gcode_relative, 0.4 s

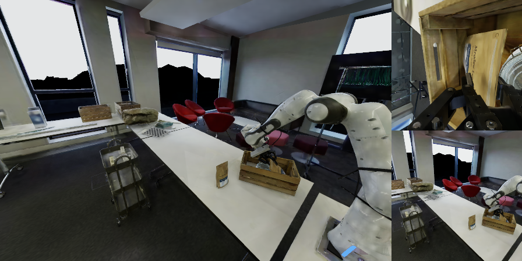R 420 -201 125, -67 -25 -70, 64 28 -72, 31. Camera 140 743 703, 73 -58 -37, -62 -79 1

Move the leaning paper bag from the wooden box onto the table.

G91 G1 X0.3 Y0.1 Z0.5 A0.1 B-0.1 C0.0 S0.3
